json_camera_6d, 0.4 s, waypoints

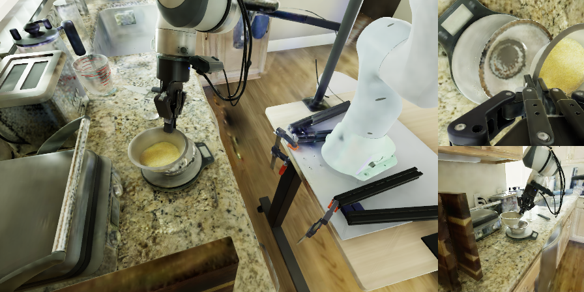R -120 -46 592, -12 92 37, -24 33 -91, 9. Camera 556, 0 -66 -75
{"arm": {"position": [-0.120, -0.046, 0.592], "rotation": [0.963, 0.199, -0.183, -0.242, 0.333, -0.912], "gripper": 0.009}}

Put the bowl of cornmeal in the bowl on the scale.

{"arm": {"position": [-0.124, -0.058, 0.603], "rotation": [0.963, 0.196, -0.183, -0.241, 0.337, -0.910], "gripper": 0.001}}
